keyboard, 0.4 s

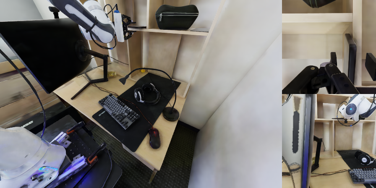R -47 54 799, 79 -2 61, 0 100 3, 45. Camera 554, 0 65 76, 100 0 0

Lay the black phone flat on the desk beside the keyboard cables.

> d13 f1 w10 x7
